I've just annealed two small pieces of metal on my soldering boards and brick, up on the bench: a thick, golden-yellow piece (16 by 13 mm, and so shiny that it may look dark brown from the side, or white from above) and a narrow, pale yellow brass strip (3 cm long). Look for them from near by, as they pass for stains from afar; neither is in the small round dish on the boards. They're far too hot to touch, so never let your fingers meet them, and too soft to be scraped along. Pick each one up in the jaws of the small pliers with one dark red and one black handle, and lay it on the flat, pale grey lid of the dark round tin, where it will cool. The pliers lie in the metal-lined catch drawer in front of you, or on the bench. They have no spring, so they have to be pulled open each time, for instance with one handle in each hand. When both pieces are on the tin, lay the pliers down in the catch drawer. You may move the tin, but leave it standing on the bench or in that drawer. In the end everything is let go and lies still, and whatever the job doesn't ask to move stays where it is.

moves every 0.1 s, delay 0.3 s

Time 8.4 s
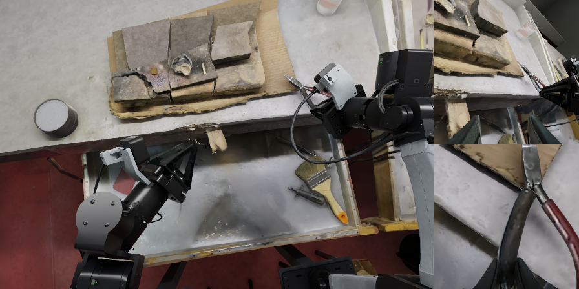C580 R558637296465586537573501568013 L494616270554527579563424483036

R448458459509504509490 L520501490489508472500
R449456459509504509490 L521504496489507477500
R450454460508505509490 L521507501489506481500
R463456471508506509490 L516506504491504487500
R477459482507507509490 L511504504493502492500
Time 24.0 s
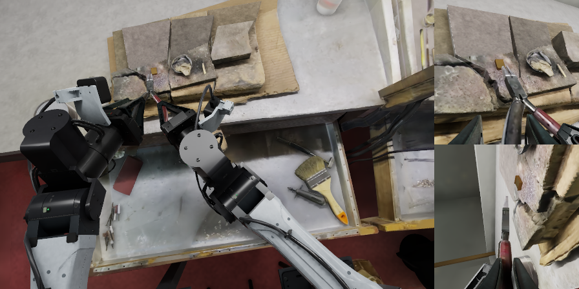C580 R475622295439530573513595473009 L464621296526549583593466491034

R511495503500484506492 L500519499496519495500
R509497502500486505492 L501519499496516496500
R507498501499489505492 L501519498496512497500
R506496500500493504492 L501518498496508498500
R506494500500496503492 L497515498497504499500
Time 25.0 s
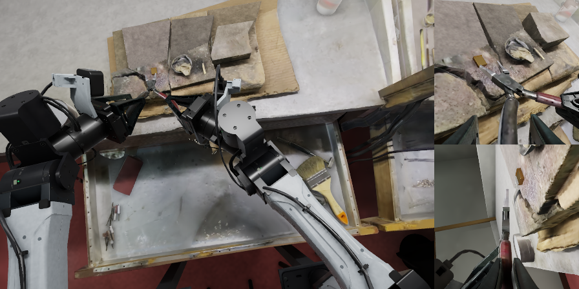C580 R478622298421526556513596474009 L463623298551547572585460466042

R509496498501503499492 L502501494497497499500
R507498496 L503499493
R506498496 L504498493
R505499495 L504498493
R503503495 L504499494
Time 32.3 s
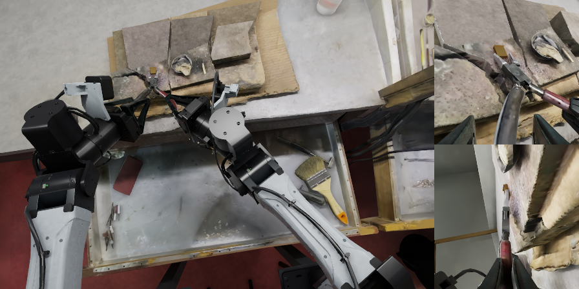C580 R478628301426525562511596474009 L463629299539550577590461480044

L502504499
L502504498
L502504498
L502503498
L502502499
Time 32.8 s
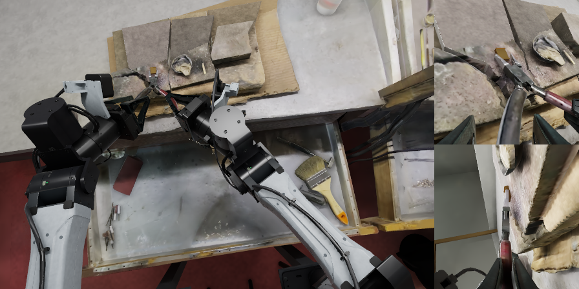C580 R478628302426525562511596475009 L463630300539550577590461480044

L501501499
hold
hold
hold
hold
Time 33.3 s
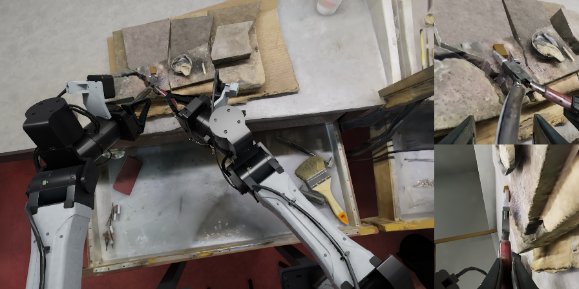C580 R478628302426525562511596475009 L463630300540551576590461479044

R500501500 L500502500
R500502500 L500502500
R500502500 L504503499500500500492
R500502500 L509503499500500500492
R500502500 L511503498500496500491
L510503497499492501494
L506504494497488502500
L501499494499486502500
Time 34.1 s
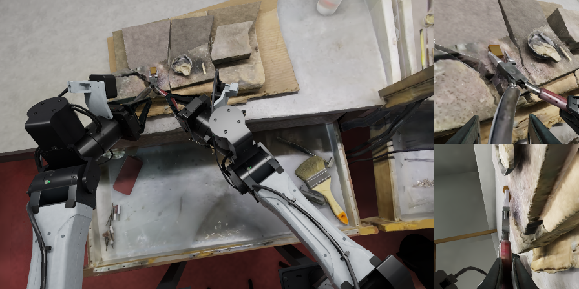C580 R478628302426525562511596475009 L465630300541550576589461477036

R499502498 L501495494500488502500
R499502497 L502494494500492501500
R499502497 L503494494501495500500
R499502497 L505494493501497500500
R500503497 L505494493
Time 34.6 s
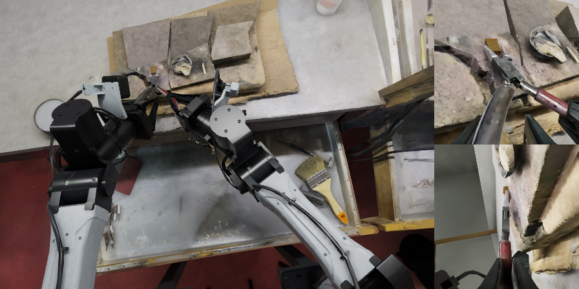C580 R478628302426525562511596475009 L468633301532553578592464487032

R500502498 L505494493
R500500498 L505491492
R500498498 L505488492
R500490498 L505481492
R500482498 L505472492
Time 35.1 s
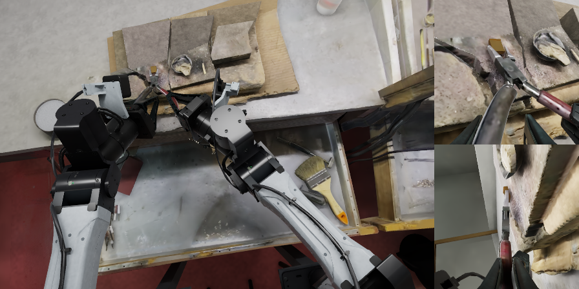C580 R478628302426525563511596475009 L468633301530554579593465489032

R500471498 L505459495503499499500
R500462498 L505447498506499499500
R501469498 L506454499508500499500
R502482498 L507467499508501499500
R502492497 L507478497506501499500
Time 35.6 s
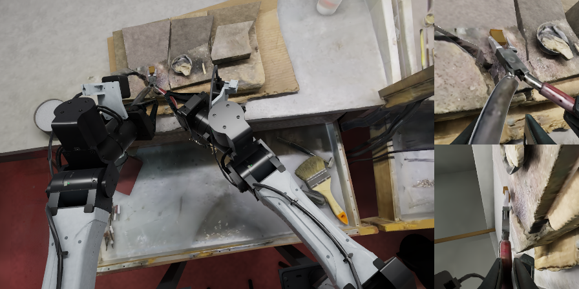C580 R477625302425527561513595473009 L468631299528558576593465493032

R502493496 L507479497505501499500
R502493496 L507479497505501498500
R502493496 L507478497506501498500
R502493496 L507479497506501499500
R502493496 L507479497505501499500
R502493496 L507480496505501499500
R502496496 L506483496504501499500
R501499497 L505487497503501499500
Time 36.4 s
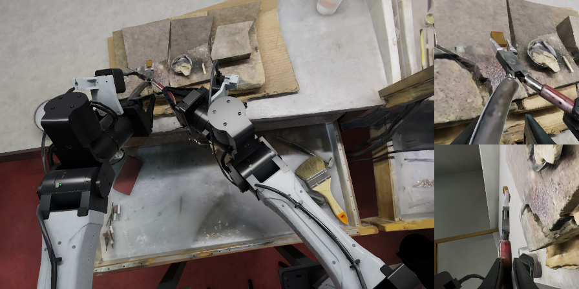C580 R477621302426525562511596474009 L468627300528556578593464492032

R500505499 L504494498
R499509500 L503499499
R499510500 L503500499
R499509500 L503500500
R499509500 L503500500
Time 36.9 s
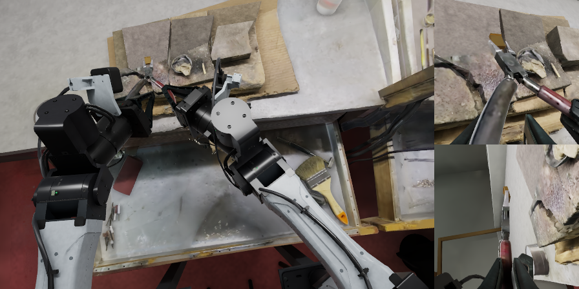C580 R478617301425523562510597476009 L469622299528553580593464491032

R499509500 L502500500
R499509500 L502500500
R499508500 L502500500
R499508500 L502500500
R499508500 L502500500
R499508500 L502500500
R499508500
R499508500 L502500500
R499507500
R499507500
R499506500
R499506500
R499505500
R499505500
R499504500
R499504500
R499504500
R499504500
R499504500
R498504500
R499504500
R499503500
R499504500
R499503500
R493503498 L496499497
R488502495 L491498495
R473500488500498499492 L476497488500499500500
R459498482500496500492 L463496481501498500500
R446495476500494500492 L451495474501497500500
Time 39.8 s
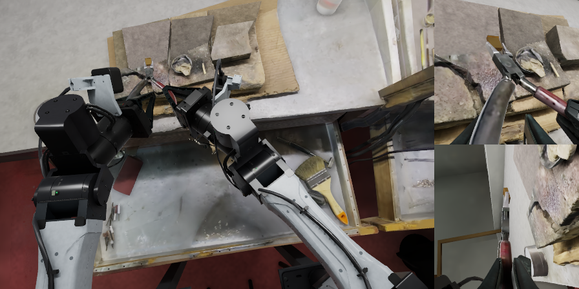C580 R478618301426524563510596475009 L469622299528553580593464491032

R441491472500493501492 L445491469502497501500
R439489471501493502492 L443488468504497501500
R439490471500493503492 L444489468504497502500
R439495471499493502492 L444494468503497502500
R439498470499493502492 L445497468502498502500
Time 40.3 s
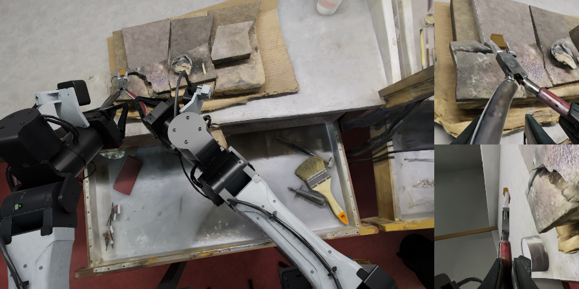C580 R461619295426525562513596476009 L452624293526554580592462496032

R440500470499494502492 L445500467502498501500
R441502470499494502492 L446501468503498501500
R446508473499494502492 L452506471503499501500
R451515476499494501492 L456513473
R465525483498495500492 L470524480500501499500
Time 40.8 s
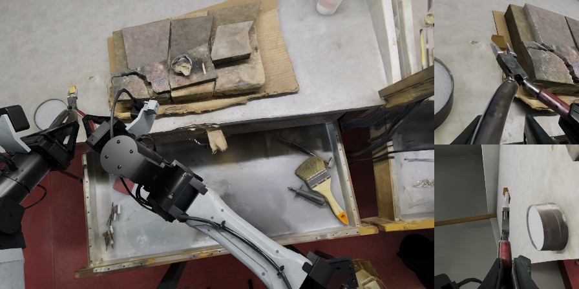C580 R437618285422524558514597478009 L427623283520553582592462502032

R476534489498497499492 L482532487
R486531495498498499492 L492530493499502498500
R491527497498498498492 L497524494499502498500
R494516496497497498492 L500513495499502497500
R495508496498497499492 L501504495499502496500
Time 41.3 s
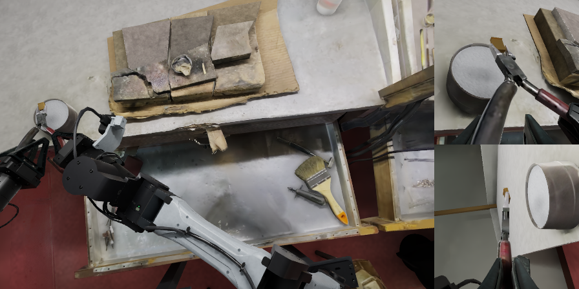C580 R422623279419522555513597479009 L412628276516551584593465504032

R494506496498497499492 L501503495499502496500
R494505497498497500492 L500503495499502496500
R495504497 L500502496500502496500
R495504498 L501501497500502497500
R495504498 L501501497500502496500
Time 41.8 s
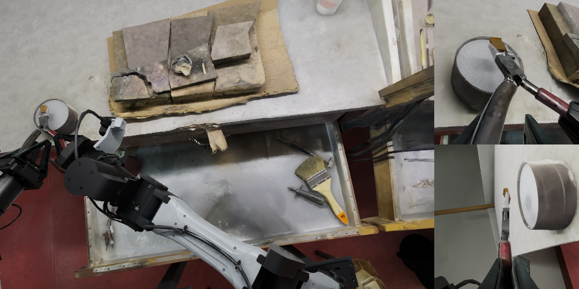C580 R421625278419523554514597479009 L412630275515552584594465504032

R495504498 L501501497500502496500
R495504499 L501501498500502497500
R495504499 L501501498500502497500
R495503499 L501500498500502497500
R495503499 L501500499500502497500
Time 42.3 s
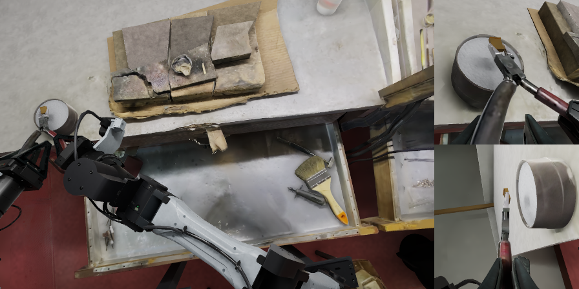C580 R421626278419524554514597479009 L412630275516552584594465504032

R495503499 L501500499501502497500
R495503499 L500499499501502497500
R495503499 L501499499501501497500
R493506496 L499501497501501497500
R491509494 L497504495501501497500
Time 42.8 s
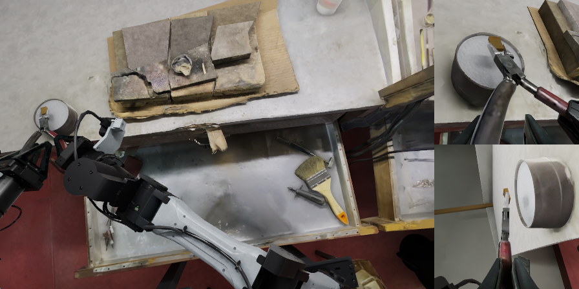C580 R421626278419524554515597479009 L412631275516552584593465504032

R491512494 L497506495
R492515495 L497509495
R493516497 L497510496
R494517498498498499492 L497511496
R495517499497498499492 L490513494499502498508
R496516500497498498492 L484515493499502498508
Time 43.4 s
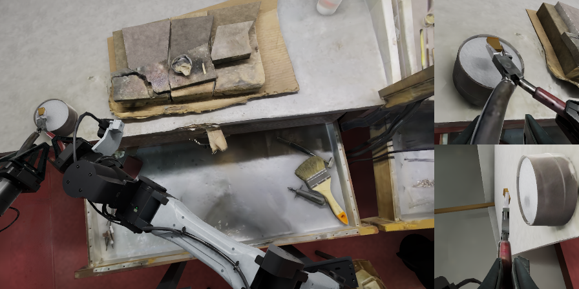C580 R420626277419523554513597479009 L411630274517551585593464503032

R496513500498498499492 L476516494499504498500
R498505501 L469513496499504499500
R500498502 L470509499501510500492
R500497502 L471514499500514499492
R500497502498499501492 L472518500500517499495
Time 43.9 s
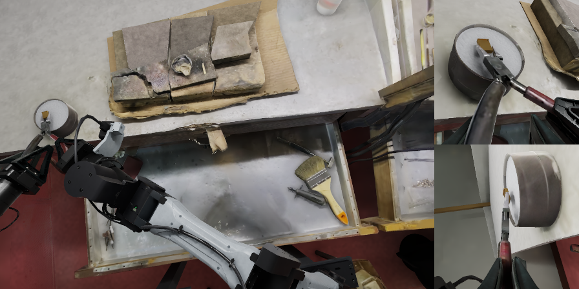C580 R419630277419525553516596479009 L411632274526549583591459495039

R500497502497499502492 L471520501501519501500
R500495502497499503492 L472523499501512505500
R500495502497499503492 L473526498502505509500
R500494502497499503491 L477525491497496508507
R500492502497499503492 L478525488492490505507
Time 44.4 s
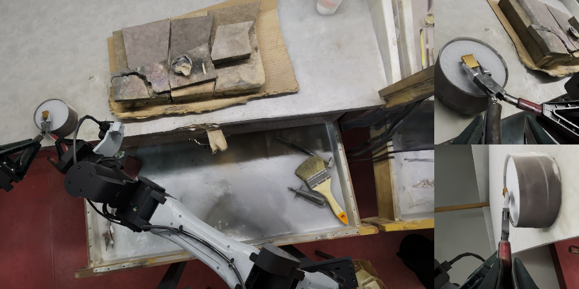C580 R419630277419525553516597480009 L408629276552541575581449471032

R500489501497499503492 L480526484488483503510
R501486501497500503492 L483521480485477501507
R501483500497500503492 L485519478483476499500
R501480500498499504492 L485519479482477497500
R501481500498500504492 L482526483482481497500
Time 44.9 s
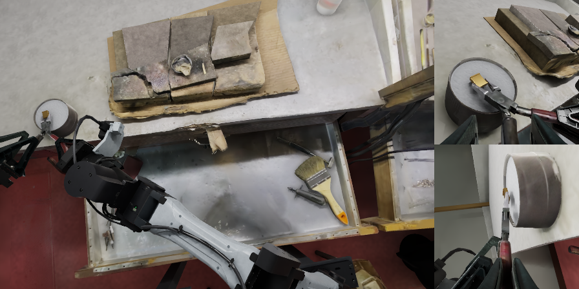C580 R419630277419525553517597480009 L406628278550536579585463463042

R501481500498500504492 L479533486483483497500
R501481500498500504492 L478536488484486498500
R500482500498500505492 L478535488485487499500
R500482500498500505492 L479532488486488500500
R500482501498500505492 L479532488487488500500
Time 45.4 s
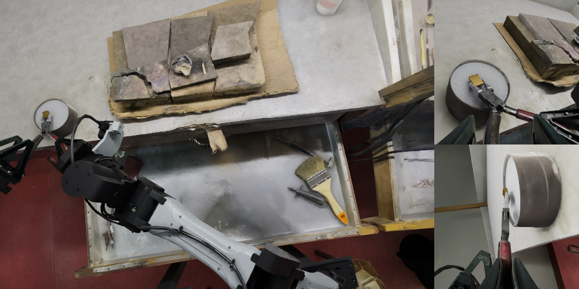C580 R419630277420527553518596479009 L407624276541539583589461474044

R500483500499499505492 L482528490488490501500
R500485500500499504492 L483521492491491502500
R500486500501499503492 L485513494494493503500
R500486500501499503492 L490510496495496502500
R500487500501499503492 L493505498497497503500
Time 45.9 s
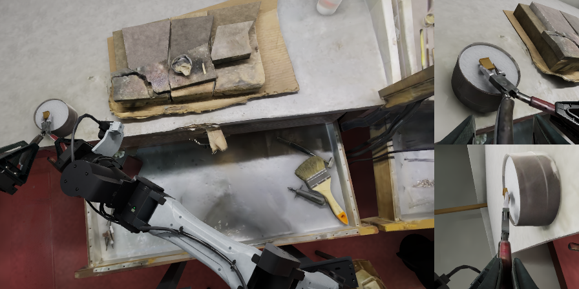C580 R419629277420528553517596477009 L405629274538544582589457482044

R501487501501499503492 L496503499
R501488501 L498501500
R501488502
R502489503
R502489503
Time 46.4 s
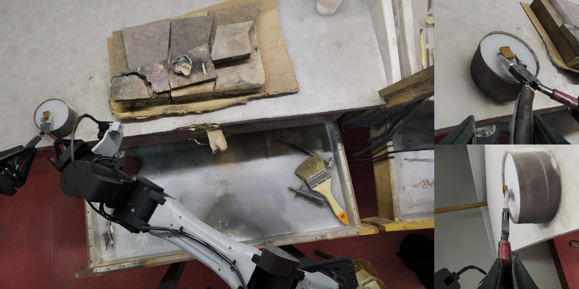C580 R419629276419528552517596476009 L402632273532549581590459489044

R502489502
R501490501
R501490501
R501490501
R501490501
R501491501
R501492501
R501493501
R501494500
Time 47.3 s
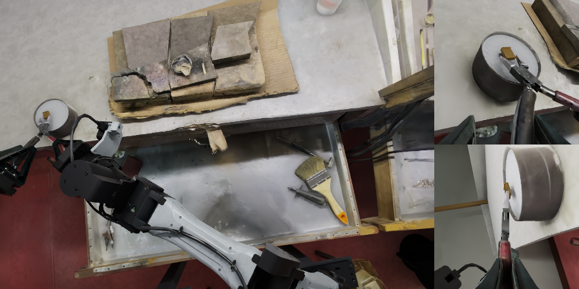C580 R419629276418527551517596476009 L402632273532549581591459489044

R501494500
R501495500
R501495500
R501495499
R501496499
R501496500
R501496500
R501497499
R501497499
R501497500
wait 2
